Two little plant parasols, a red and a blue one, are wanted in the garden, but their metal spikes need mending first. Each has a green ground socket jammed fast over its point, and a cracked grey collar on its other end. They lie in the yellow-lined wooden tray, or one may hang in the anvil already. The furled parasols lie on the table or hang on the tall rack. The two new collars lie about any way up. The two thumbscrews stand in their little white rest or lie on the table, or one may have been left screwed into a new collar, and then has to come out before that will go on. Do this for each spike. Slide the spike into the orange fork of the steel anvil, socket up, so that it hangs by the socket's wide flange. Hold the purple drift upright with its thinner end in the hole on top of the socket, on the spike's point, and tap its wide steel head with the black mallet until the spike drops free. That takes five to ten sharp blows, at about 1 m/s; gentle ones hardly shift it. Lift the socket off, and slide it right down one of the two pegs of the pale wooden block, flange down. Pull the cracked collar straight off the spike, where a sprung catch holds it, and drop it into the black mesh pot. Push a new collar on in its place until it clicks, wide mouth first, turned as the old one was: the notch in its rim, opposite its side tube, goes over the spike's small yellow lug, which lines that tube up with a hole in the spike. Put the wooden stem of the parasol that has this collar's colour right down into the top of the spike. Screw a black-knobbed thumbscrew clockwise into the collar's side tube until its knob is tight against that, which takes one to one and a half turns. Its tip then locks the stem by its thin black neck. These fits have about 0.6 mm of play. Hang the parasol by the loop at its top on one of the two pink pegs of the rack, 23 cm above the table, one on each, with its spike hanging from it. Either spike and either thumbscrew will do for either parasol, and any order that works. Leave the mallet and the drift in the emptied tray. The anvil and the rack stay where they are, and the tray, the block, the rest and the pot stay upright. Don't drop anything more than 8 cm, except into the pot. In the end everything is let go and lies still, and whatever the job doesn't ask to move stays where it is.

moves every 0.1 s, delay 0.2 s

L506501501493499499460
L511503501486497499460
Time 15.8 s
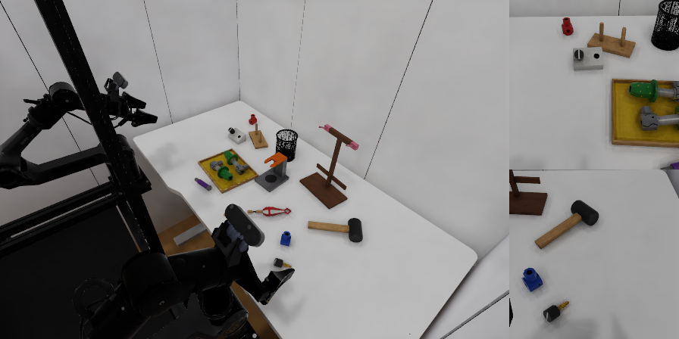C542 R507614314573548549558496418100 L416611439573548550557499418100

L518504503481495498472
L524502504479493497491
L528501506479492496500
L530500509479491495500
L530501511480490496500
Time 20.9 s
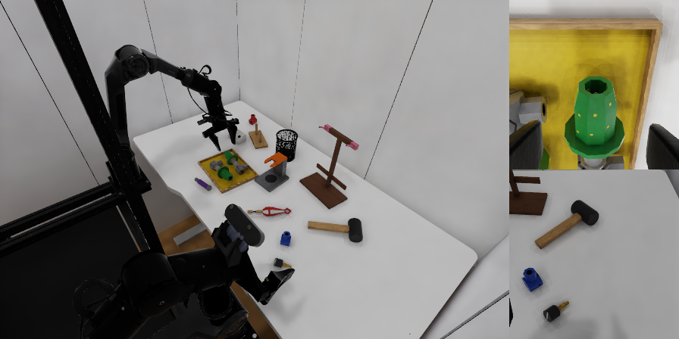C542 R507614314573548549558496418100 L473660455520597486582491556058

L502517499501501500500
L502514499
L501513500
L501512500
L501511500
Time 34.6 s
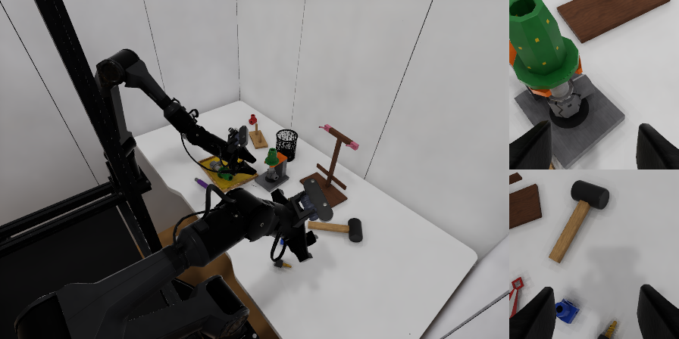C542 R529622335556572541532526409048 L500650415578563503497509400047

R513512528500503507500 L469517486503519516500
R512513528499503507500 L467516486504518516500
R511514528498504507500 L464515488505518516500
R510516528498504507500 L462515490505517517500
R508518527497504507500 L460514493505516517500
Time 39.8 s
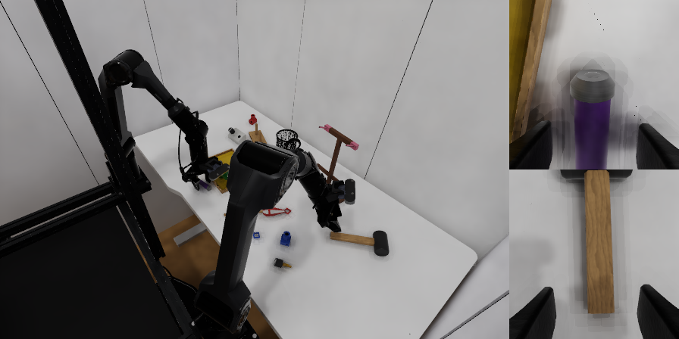C542 R560660365554583484474498404048 L453675418495600500435497424047

R500505497
R500505497
R500504497
R500502498
hold
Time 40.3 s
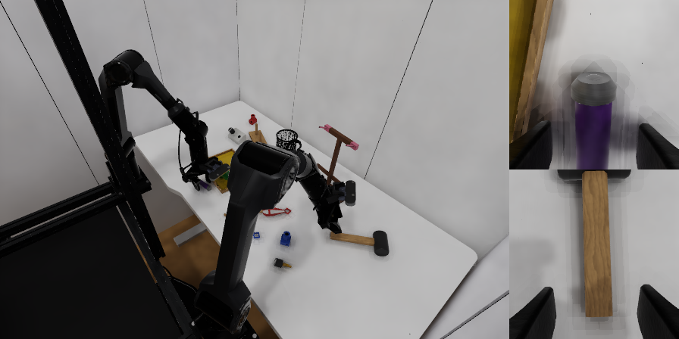C542 R560660364554583484474498404048 L453675418496600500435497424047

hold
hold
R506510499
R512518497
R514522497
R512520497500499500500
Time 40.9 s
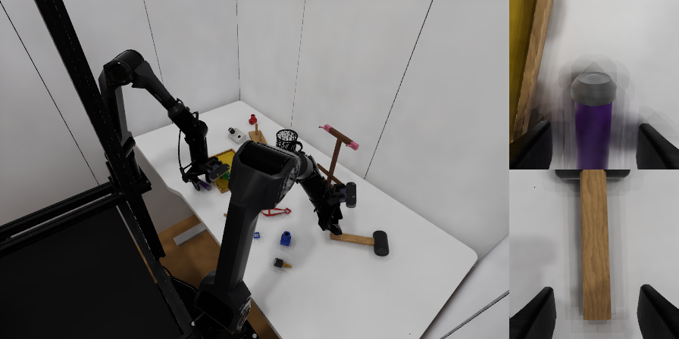C542 R561662363554583484474498403048 L453675418496600500435497424047

R510516498
R508513499
R507510499
R506508499
R505507499
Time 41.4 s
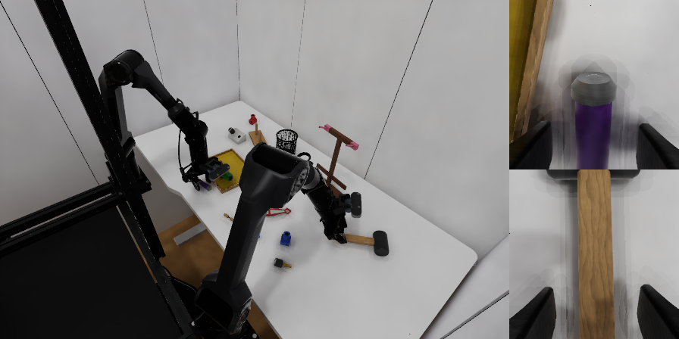C542 R566670362554583484475498403048 L453675418496600500435497424047

R505507500
R505507500
R505505500
R504502501
R502500501
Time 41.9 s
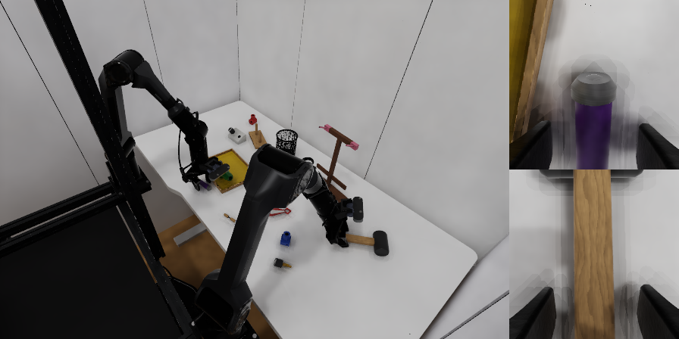C542 R567674361553583484475498403048 L453675418496600500435497424047

R502499502
R501499502
R501499502
R501498502
R501498502
R501499502
R501499502
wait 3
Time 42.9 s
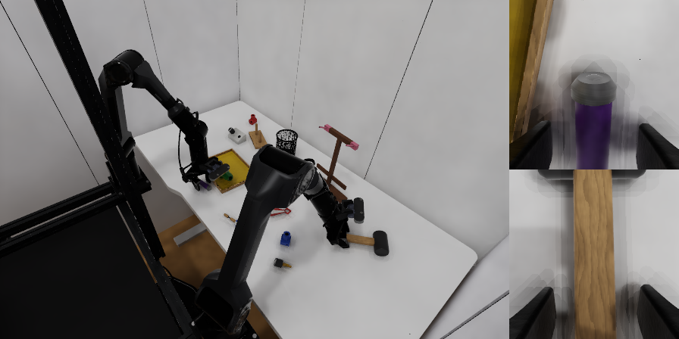C542 R568674361554583484475498403048 L453675418496600500435497424047

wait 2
R500500500500500500460 L500501500500501500460
R500500500500500500460 L499501500500500500460
R500500500500500500468 L499500500500500500469
R500500500500500500480 L498500500500500501485
R500500499500500500479 L498500499500501501485
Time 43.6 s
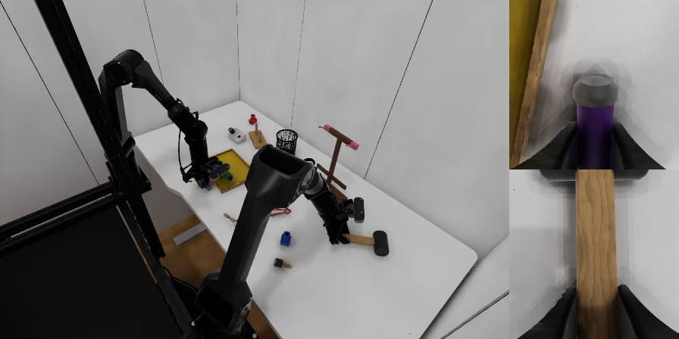C542 R568674361554583484475498403022 L454675418497600500435498424017

R500500499500500500479 L498500499500501501485
R500493500 L498493499
R499486500 L499486498
R499480500 L502472500499498499490
R499475500 L506460501499496497490
R501471500 L509454502499494496490
R501470502502499498490 L517458503498490491490
